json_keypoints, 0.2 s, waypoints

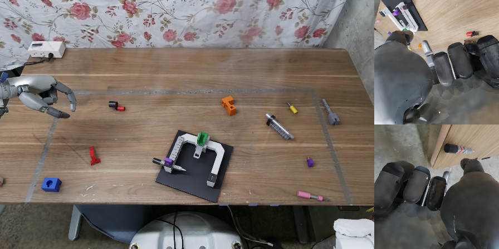R 286 -615 56, 61 -31 -73, 44 90 -1, 28, tips -51 -134 239, -49 -171 238, -18 -133 140, 0 -134 138, 15 -145 126. L 477 321 253, -37 -57 -73, 92 -15 -35, 21, tips -60 148 217, -60 177 217, -27 150 121, -12 153 121, 8 162 108. Camera 32 1 866, 55 -1 -84, -1 -100 0
{"right": {"points": [212.5, -578.1, 143.6, 275.4, -636.8, 56.5, 296.5, -593.3, 55.8], "thumb": [-51.3, -134.5, 238.6], "index": [-49.4, -171.2, 238.3], "middle": [-18.1, -133.4, 139.5], "ring": [0.3, -133.8, 137.7], "little": [15.0, -144.6, 125.8]}, "left": {"points": [521.6, 390.1, 340.4, 495.8, 318.2, 245.7, 458.3, 324.1, 260.1], "thumb": [-59.6, 148.5, 217.3], "index": [-59.9, 177.2, 217.3], "middle": [-27.4, 149.7, 120.9], "ring": [-11.7, 152.8, 120.9], "little": [7.7, 162.3, 108.2]}}

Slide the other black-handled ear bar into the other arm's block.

{"right": {"points": [227.0, -586.4, 112.3, 289.2, -646.0, 25.0, 311.3, -600.8, 24.4], "thumb": [-51.0, -135.0, 238.4], "index": [-49.1, -170.4, 238.1], "little": [14.9, -144.7, 125.8]}, "left": {"points": [521.3, 391.0, 340.2, 496.9, 318.5, 245.2, 456.9, 324.8, 260.6], "thumb": [-59.3, 149.1, 217.0], "index": [-59.6, 176.5, 217.0], "middle": [-27.4, 149.8, 120.8], "ring": [-11.7, 152.7, 120.9]}}
